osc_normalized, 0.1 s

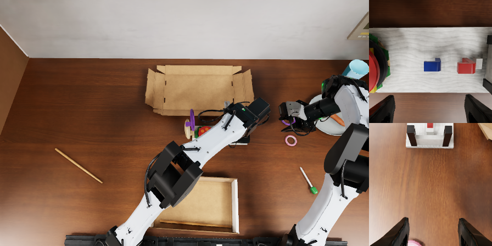R 404 -285 85, -1 57 -82, 100 3 0, 45. L 366 -91 61, 23 2 -97, 3 -100 -1, 62. Camera 42 55 868, 42 2 -91, 2 -100 -1

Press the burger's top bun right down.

[0.000, 0.000, 0.000, 0.000, 0.000, 0.000, 0.05, -0.042, 0.059, 0.050, -0.069, -0.016, -0.007, -0.05]
